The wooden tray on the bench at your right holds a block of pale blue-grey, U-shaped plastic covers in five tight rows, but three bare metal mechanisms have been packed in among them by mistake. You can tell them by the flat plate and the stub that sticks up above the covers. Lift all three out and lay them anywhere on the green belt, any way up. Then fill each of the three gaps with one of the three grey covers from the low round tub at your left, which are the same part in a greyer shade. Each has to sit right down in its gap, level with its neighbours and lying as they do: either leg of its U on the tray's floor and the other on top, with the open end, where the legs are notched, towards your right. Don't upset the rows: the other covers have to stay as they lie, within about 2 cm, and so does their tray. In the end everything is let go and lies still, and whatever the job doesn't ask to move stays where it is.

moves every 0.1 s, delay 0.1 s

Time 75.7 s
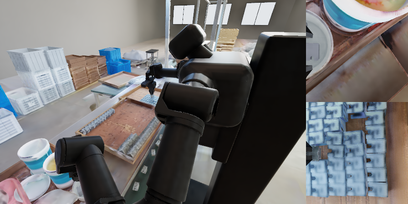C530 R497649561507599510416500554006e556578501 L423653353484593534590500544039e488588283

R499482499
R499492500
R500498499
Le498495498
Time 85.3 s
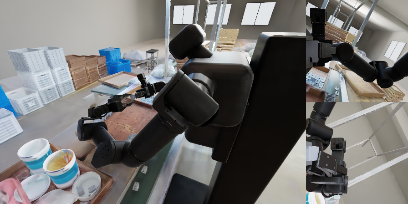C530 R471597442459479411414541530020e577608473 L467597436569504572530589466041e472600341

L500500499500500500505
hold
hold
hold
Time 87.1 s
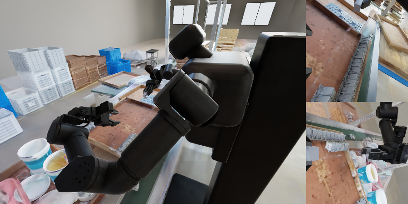C530 R493613481464548420419526552020e592583495 L447618400546570554522550416044e467585305

R531528557530498492490 L473534446469487516493e508483467
R532530557530496491490 L474534445470486516495e510487471
R533531557529496490490 L474533447471484517500
R533532557529496490490 L473533445472483519500
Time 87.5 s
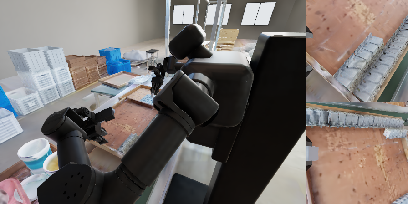C530 R504623502474579444418513556021e597571500 L435631380518594527532521408039e469579294

R533533557529496489490 L476534446474484519500
R533534556528496488490 L477536445475484520500
R533535556528495488490 L477536446477483522500
R529531546523495490490 L481532453480485520500
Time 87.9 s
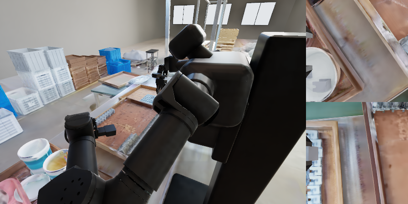C530 R518638528493599487415501553021e598562503 L420646355478597487555501416039e473578288

R525526536518497491490e498496502 L485529459483487518500
R515516521510499494490 L493520476491493510500
R506506507503500498490 L501512489496497503500
R501501504 L498503495498498502500
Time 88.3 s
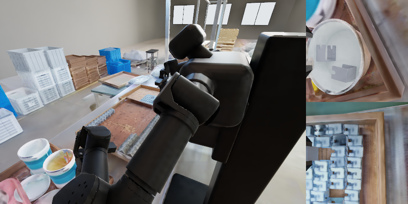C530 R523644535499600499414500551021e598560504 L416652346467591474562500422039e475580288

R502501502 L501503499
R501500502 L501502500
R501500502
hold
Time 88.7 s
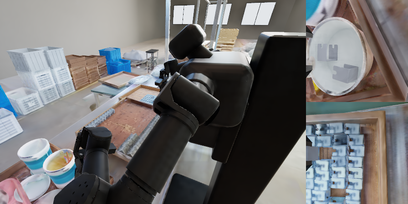C530 R523644536499600500414499551021e598560504 L417653346467590473563500422039e475581288

R502500501
R501500501
hold
hold
hold
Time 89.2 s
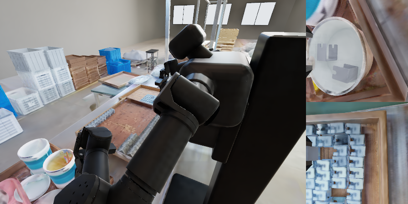C530 R523644536499600500414499551021e598560504 L417653345467590473563499422039e475581288

hold
R500504500 L500503500
R500508499 L501507500500501500500
R499517497 L501513500
R498524498 L502518500500502500500
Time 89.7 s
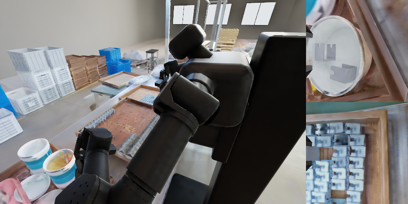C530 R523647536500600500414500551021e597563503 L417656345467590473562500422039e475582288

R498523497500500500490 L502517500
R498517498 L501514499
R498511499 L500512500
R498509499 L500512500
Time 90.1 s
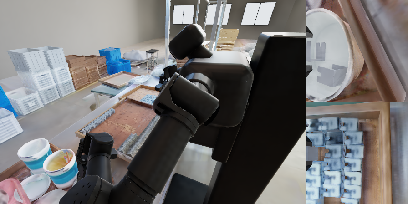C530 R523655535500600500414500551021e596569502 L417662345466590473561499421039e476584289

R498508499 L501508501
R499509499 L500504500
R499511500 L500502500501500500461
R499513500 L500502500500500500461
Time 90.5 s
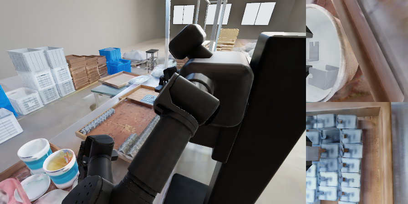C530 R523659535500600501414500551021e595571501 L417664345466590474561500421030e476585290

R499511500 L500501500500500500471
R499508500 L500501500500500500471
R499504500501500500514 L500494500500500500471
R499502499501500500514 L500488500
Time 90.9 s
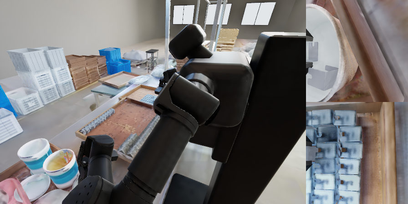C530 R523662535501600501414500551022e594574500 L418664345467590473561499421030e476585290

R498501499500500500512 L498483500
R498500498 L497481501
L498488501
L498495501
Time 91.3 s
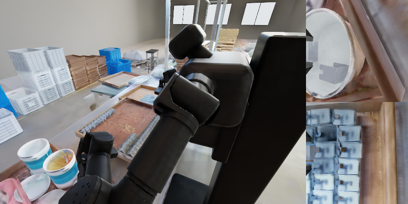C530 R523663535501600501414500551033e594574500 L418658345467590473561499421030e476583289

L499498500
L499498500
L498498500
L499498500
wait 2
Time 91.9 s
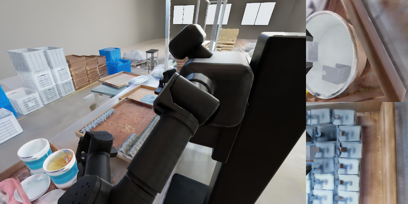C530 R523663535501600501414500551033e594574500 L417658345466590473561499421030e476582288

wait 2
R500496500 L499495500
R500492500 L499490500
R499479499499500501500 L499481501
R498469496 L500475501
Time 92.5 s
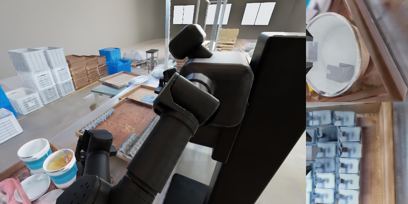C530 R522658534500600500414500551033e595570501 L418654345467590473562499421030e475581288

R490462483495494504500 L504475511506498497490
R483460467489490507500 L510477521511496494490
R477461456486487510500 L518471537519491488490
R473464448484485512500 L525465551526487483490
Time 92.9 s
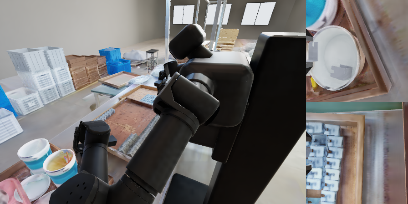C530 R514640519489598481408497538033e598564503 L425642356484598491570505429030e474580288

R472467445483485513500e503514495 L525462558528486481490
R470468445483486515500e501522493 L528464559527485478490
R467468445484487518500 L529467559524485476490
R468468446485487518500 L530469559523486474490
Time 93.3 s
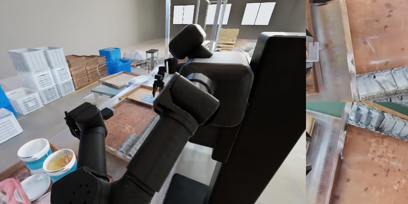C530 R502627495474585455404482521033e597569501 L437627381517595527586500448030e473586295

R469470444485487519500 L529472559523486472490e496521530
R469471444485488520500 L528474558521487471490e498522532
R469473444485489521500 L527476557519489470490
R468473444486490521500 L529478559518490468490
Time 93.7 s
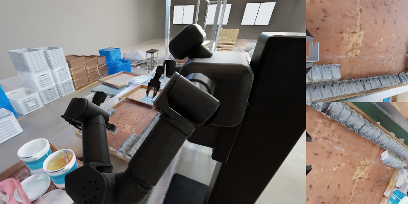C530 R491616475463567435409461511033e593580497 L449617402543572555589477460030e474595309

R469475443486491522500e478543477 L529482558517491466490
R469475443486492523500e475544473 L529484558516493465490
R474481453489494519500 L528488555514495465490e521523549
R479486465492496515500 L528490553514497466490e522517546
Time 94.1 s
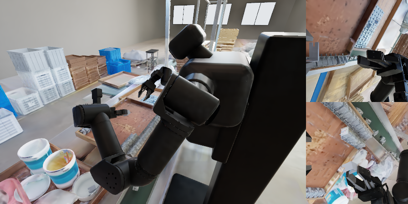C530 R479607453455541420423437511033e586594489 L462610426563529572572444459030e480606328

R488493481495498508500 L519495536509499476490
R495498493498499503500 L512499523505500485490
R497500500 L504499510502500493490
R498501501 L502500503
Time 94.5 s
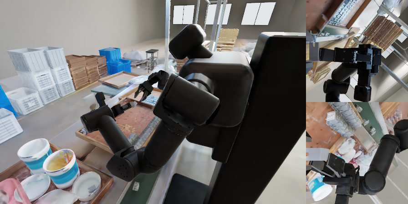C530 R476605448454534418428431512033e581599486 L467608437567506574557432454030e485610339

L500501501
Le496498495
Le496498495
hold
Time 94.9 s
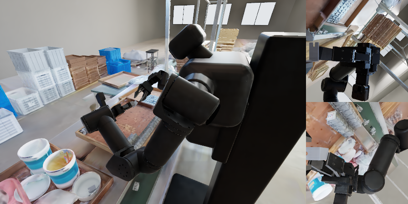C530 R476605448454534418428431512033e581599485 L467608437567505574556431454030e485610339

hold
hold
hold
hold
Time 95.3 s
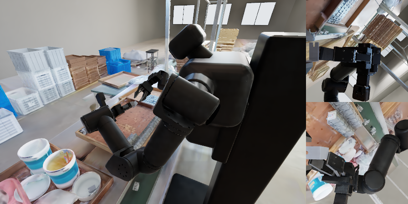C530 R476605448454534418428431512033e581599485 L467608437567505574556431454030e484609339

hold
R498501496
R497503492499501500500
R496504488
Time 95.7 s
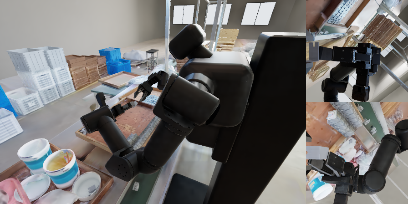C530 R475606447453533418429431513033e581600485 L467608437567505574556431454030e484609338

R496504485499501500500
R496503487 Le495497492
R497502489 Le494497491
R498501492
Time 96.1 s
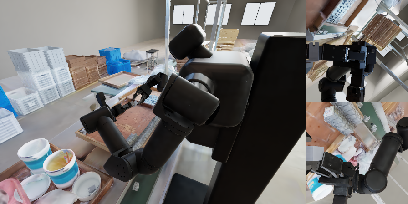C530 R473608442452533418429431514033e580602483 L467608437567506574557431454030e483609337

R499499494
R500499497500500500467
R500499498500499500467
R500499498500499500479 Le495497492
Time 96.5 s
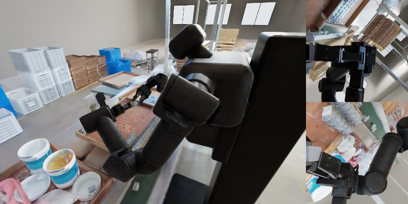C530 R472608441452533418429431514020e580602482 L467608437567505574556431454030e482608337

R500499499500500500480 Le496497493
R500499498500500500480 L500500499500500501516
R501499499500500500480 L500500499500500500516
L500500499500500500514
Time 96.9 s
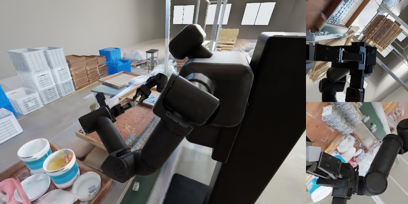C530 R472608441453533418428432514021e579602482 L467608437567506574557432454042e482608336

L500500499500500500505
hold
hold
hold
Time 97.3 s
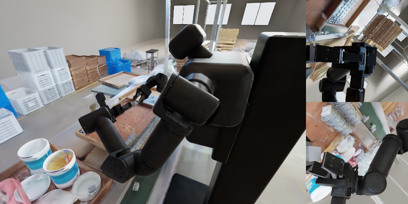C530 R472608441453533418429431514021e580602482 L467608437567506574556432454045e481608335

hold
hold
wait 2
R501499502 L499501497
R502498505 L497502494
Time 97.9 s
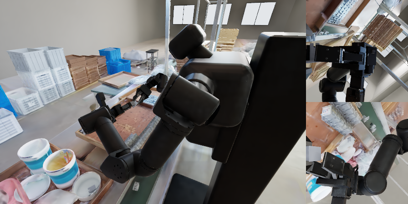C530 R473607441452533418429432514021e580601483 L467608436567506574557432454045e481608334

R505499515501500499490 L494504487
R508500523502500497490 L492505482498499500500
R509507540506503490490 L487508471490498504500
R510512551510505484490 L485508463484498507500
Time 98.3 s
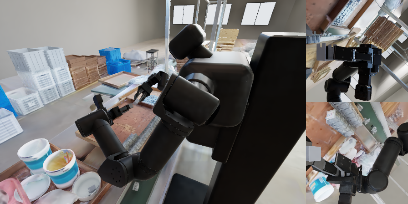C530 R476607450454539420424436512021e582597487 L464611429567512574558430459045e479606328

R511515561512506482490 L478510453479496511500
R511516566513507481490 L476514446476494512500
R511517569514509480490 L474517442475493513493
R511516568514509481490e496482514 L475519442475493514493e485469460
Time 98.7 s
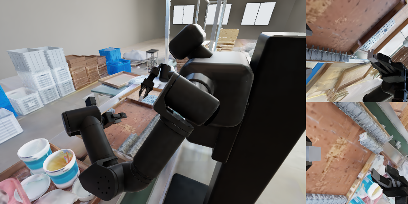C530 R482615479464568436408462511021e583586496 L453618404553552567574433492042e472596312

R511518568515510482490e494485511 L475523442475493514495e489470463
R510518567514511483490 L475526441474492513500
R512519567515511484490 L477530442475491513500
R512521567515511484490 L474530440476490514500
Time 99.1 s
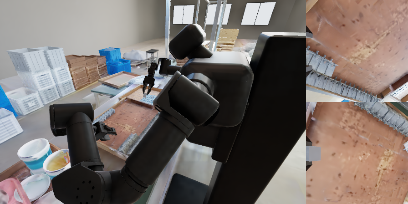C530 R486623503474585455404480518020e581580500 L443628383535579550585450520039e469585299

R513522567515512484490 L475535440476490514500
R512522567516513486490 L475537440477490515500
R512523566516513487490 L478539442478490514500
R512524566516513487490e477493504 L481541444479489513500
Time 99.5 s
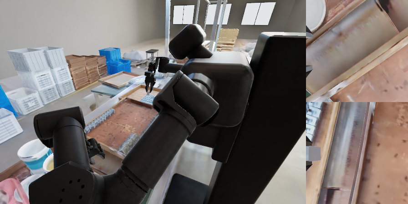C530 R492633532488597481406495533020e574577503 L431643358507597524588483545039e470576290

R512525564517513488490e474494503 L489532459486492509500
R512524565518513489490 L495522474492495505500
R509521550513511491490 L496510488496498503500
R506516538510509494490 L500504497e497491497
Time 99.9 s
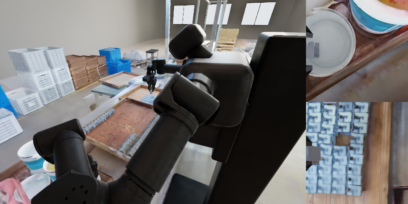C530 R497643557503600505413500548021e565576503 L427652346495599509584500554039e472576288

R503508521506505497490 Le495487497
R502503507 L499500496
R501501502
hold
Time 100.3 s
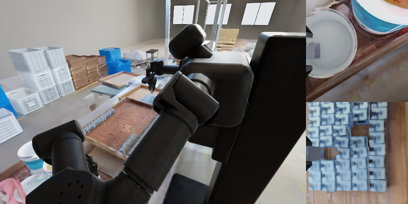C530 R498645562506599510415500552021e560576503 L427653346495599509585500553039e471574287

hold
hold
hold
hold
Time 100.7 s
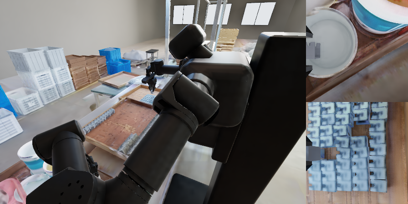C530 R498645562506599510415500552021e560576503 L428653346495599509585499553039e471574287

hold
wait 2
R500503500 L499503500
R499506499 L499507500
R499514498501499500490 L500513501
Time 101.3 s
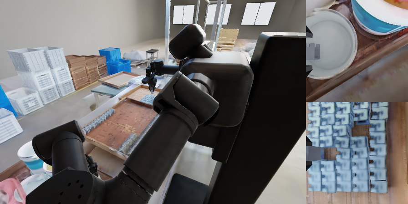C530 R498646562506599510415500552021e559576502 L427654346495599509584500554039e471574287

R499521498 L501518501
R501521497500499498490 L503519500e497497501
R501516498 L503516500e497496501
R499510499 L500512497
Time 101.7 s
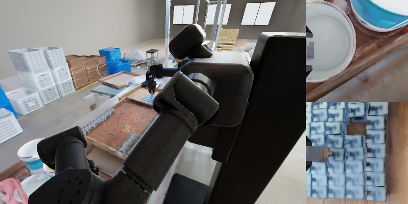C530 R498654561507599511414500551021e557578501 L427661346495599509584499554039e471575288

R500508500 L500511500
R500508500 L501509501
R500509500 L502506501
R500511500 L502503500500499500461
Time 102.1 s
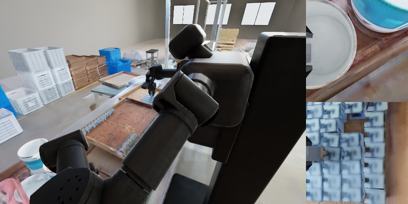C530 R498657561507599511414500551021e555579500 L426664346495599509584500554039e471575288

R500512500 L502503501500499500461e497495500
R500510500 L502502501500500499471e496493500
R500508500 L502502499500501499471
R500504500500500500514 L502495499500500500471
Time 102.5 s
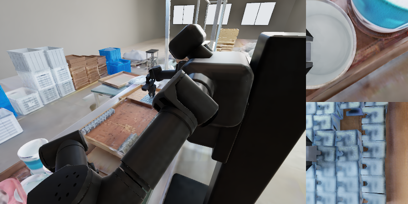C530 R498662561507599511414500551021e552579499 L427664346495599509584499554030e470573288

R500502500500500500514 L502489499
R499500501500500500512 L499484501
L498483501
L498489501
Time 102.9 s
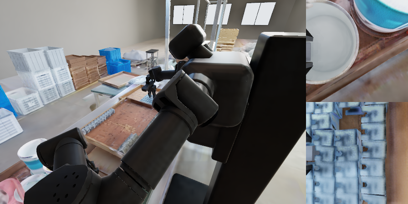C530 R498662561507599511414501551033e551579499 L428659346495600509584500554030e470572287

L498496501
hold
hold
hold
hold
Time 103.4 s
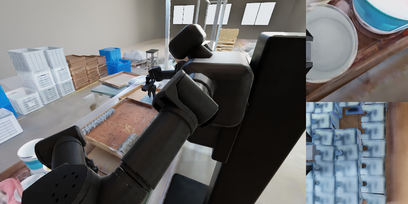C530 R498662561507599511414501551033e551579499 L427658346494599509584500554030e470571287

hold
hold
R500496500 L500495500
R500492500 L500490500
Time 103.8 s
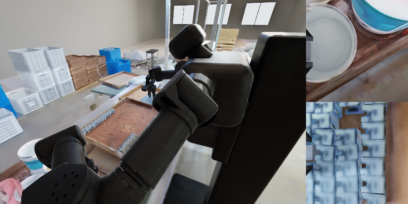C530 R498661561508599511414501551033e553579500 L427657346495599509584499554030e470570286

R499480497 L498480499
R499470495498500501500 L498473500
R495466478491497505500 L501470510504500499490
R492466462485494507500 L506471520509499498490e498485495
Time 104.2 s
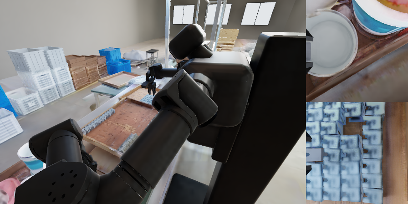C530 R497651557504600504413502550033e559578501 L428648348497599511584497554030e469567285

R490471448481492510500 L512462535516498495490e501483492
R488475439477491512500 L517453545521498493490
R490477436476491512500 L519451553524497492490
R489477436477492513500 L520454554524497491490
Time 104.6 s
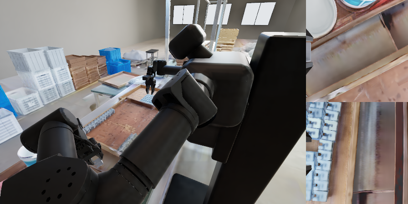C530 R491638529486594467407500538033e570579502 L437628370508589544579468552030e470563283

R490477436478492514500 L522461554524498490490
R490478435477491515500 L523466554524498489490
R490478435477492515500 L524472553524498488490
R490478435478493516500e514510493 L525475554524499488490
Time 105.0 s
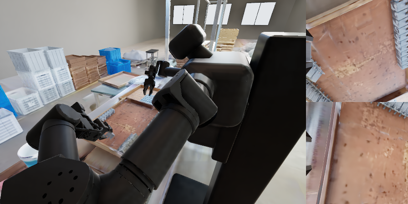C530 R486629505474575440405491530033e575583499 L445614390518569570571442539030e471566284

R489477435478494517500e513512491 L526481554523500487490
R492478435478494516500 L526485555523500487490e503539518
R490477433478495518500 L526491555523500487490e506547524
R490477434478496519500 L525494554524500486490
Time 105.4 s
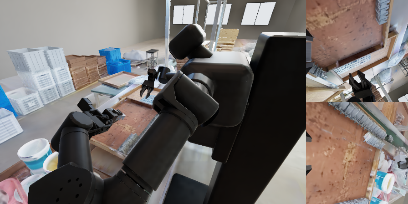C530 R481618479463543418408474528033e579591493 L455607414527536589558420515030e472578291

R490477434478497519500 L525499553523501486490
R490476435478498518500 L525504553522502486490
R493480448483498515500 L521507541517502489490
R495485460487499511500e494524469 L515508528512501492490e514529528
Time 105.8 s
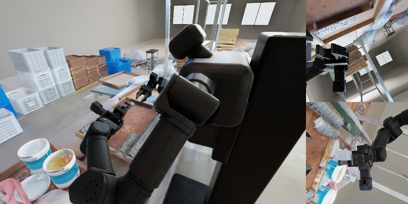C530 R476610454459508409415460535033e578602482 L465606434533501594542410487030e475594303

R497491479493500506500e496515480 L506504514506500496490e510516516
R500496492498500503500 L502502505
R500498500
hold
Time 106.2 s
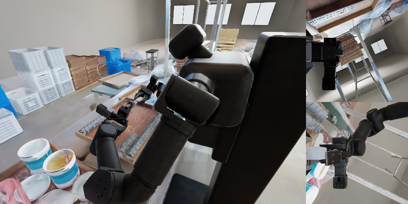C530 R475607449458500409418457538033e577607476 L467607438533496594539410482030e478600308

hold
hold
R499499496
R498499493
R496499489
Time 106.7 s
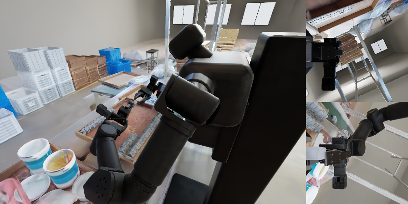C530 R475607447458500409418457538033e577607475 L467607438533495594539410482030e478600308

R495500486
R496499487
R496498489
R497499493
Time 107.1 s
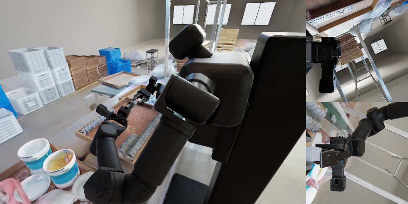C530 R473608443458500409418457538033e576608474 L467607438533495594539410482030e478600308

R498499495
R498499497500500500467
R499499497500500500467
R500499498500500500479
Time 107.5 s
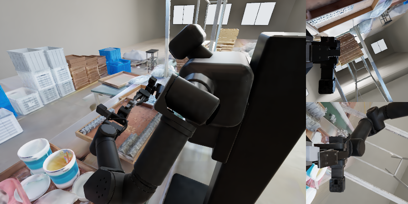C530 R473608442458500409418457538020e576608474 L467607438533495594539410482030e478600308

R500499498500500500480
R500499498500500500480 L500500499500500499516
R500499498500500500480 L500500499500500499516
L500500499500500500514
L500500499500500500505
